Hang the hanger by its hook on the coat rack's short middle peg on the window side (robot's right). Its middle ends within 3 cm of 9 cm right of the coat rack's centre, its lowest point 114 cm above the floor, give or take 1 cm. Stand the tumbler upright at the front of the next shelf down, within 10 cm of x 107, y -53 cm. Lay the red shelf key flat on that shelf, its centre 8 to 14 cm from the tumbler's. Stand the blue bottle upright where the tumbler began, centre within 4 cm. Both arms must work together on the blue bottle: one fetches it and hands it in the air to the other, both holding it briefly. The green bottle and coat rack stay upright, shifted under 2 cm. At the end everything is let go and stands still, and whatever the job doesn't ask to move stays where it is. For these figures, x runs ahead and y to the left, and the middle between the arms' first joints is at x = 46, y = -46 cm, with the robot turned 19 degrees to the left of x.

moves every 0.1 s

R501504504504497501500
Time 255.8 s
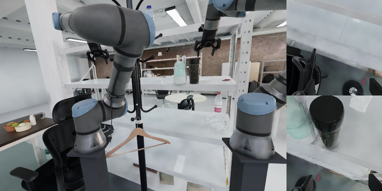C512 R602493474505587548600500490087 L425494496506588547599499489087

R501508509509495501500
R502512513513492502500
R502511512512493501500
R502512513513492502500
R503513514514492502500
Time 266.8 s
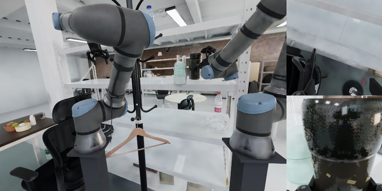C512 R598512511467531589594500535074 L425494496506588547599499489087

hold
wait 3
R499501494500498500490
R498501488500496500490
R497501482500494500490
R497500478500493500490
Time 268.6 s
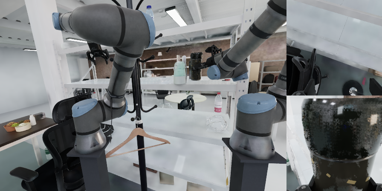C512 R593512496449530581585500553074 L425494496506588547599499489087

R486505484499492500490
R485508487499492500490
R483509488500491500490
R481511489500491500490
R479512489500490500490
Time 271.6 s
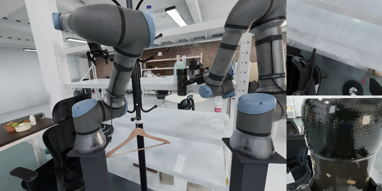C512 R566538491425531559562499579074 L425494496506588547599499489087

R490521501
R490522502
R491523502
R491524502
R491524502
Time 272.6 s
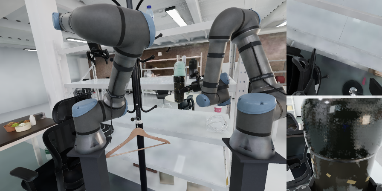C512 R560551492425531558561499579074 L425494496506588547599499489087

R497523504
R497524504500503500490
R497525504500503500490
R497524504500503500490
R498524504500504500490
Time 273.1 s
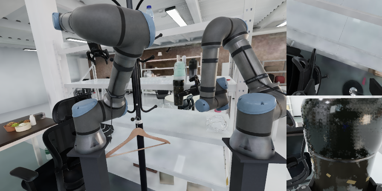C512 R560557493426531560563500577074 L425494496506588547599499489087

R500524504500505500490
R501524504500505500490
R502525504500506500490
R502525503499506500490
R503525503499506500490
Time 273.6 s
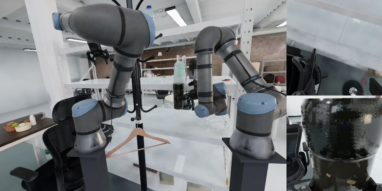C512 R560565495430530565568499574074 L425494496506588547599499489087

R502521503499505500490
R504521503499506500490
R505521503500506500490
R506522504500507500490
R507523504500508500490
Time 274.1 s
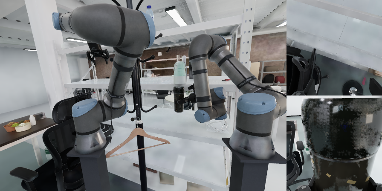C512 R561571496434531569572500569074 L425494496506588547599499489087

R507524505500509500490
R507524505500509500490
R508523505500509500490
R510522506500509500490
R511522506500510500490
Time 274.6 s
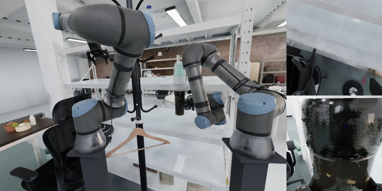C512 R564578498441530575578500562074 L425494496506588547599499489087

R512521507499510500490
R512521507499511500490
R511520507499510500490
R512519507500510500490
R513519508500510500490
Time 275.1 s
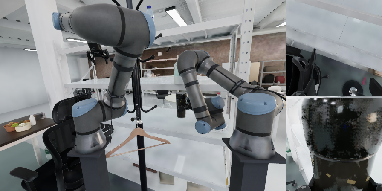C512 R567584500449531581585500553074 L425494496506588547599499489087

R514518509500511500490
R514518510500511500490
R515518510500511500490
R515518510500511500490
R515518510500511500490
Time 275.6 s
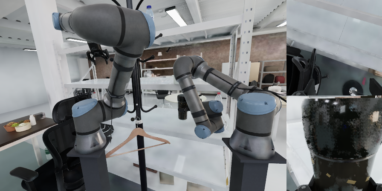C512 R571589503459530586590500543074 L425494496506588547599499489087

R516517510500511500490
R516517511500511500490
R516517511500511500490
R516516511500511500490
R516516511500511500490
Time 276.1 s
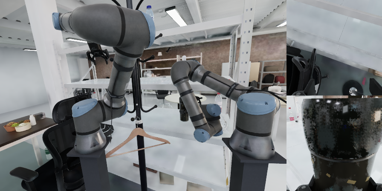C512 R576594507469530590595500533074 L425494496506588547599499489087

R513513509499509500490
R513513509499509500490
R514514509499509500490
R515515509499509500490
R516516510500510499490
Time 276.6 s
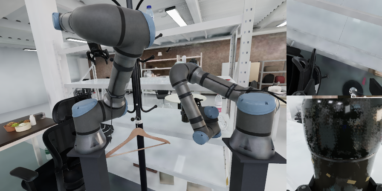C512 R581598509478531593597500523074 L425494496506588547599499489087

R516517510500510499490
R516517511500511499490
R514514509500509500490
R514515509500509500490
R514515509500509500490
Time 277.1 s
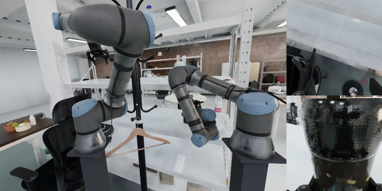C512 R585602512487530594599500514074 L425494496506588547599499489087

R514516509499509500490
R515517510499510500490
R515517510499510500490
R516518510500511500490
R514515508500509500490
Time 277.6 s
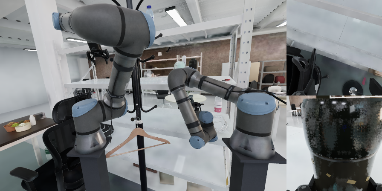C512 R589607515496531595600500504074 L425494496506588547599499489087

R513516508500509500490
R513517507500508499490
R513518508500508499490
R513519508499508499490
R514520508499508500490
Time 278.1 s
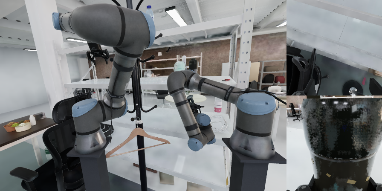C512 R593612518505530595600500494074 L425494496506588547599499489087

R514520507499508500490
R513519507500507500490
R512518506500506500490
R510517505500504500490
R509516504500503500490
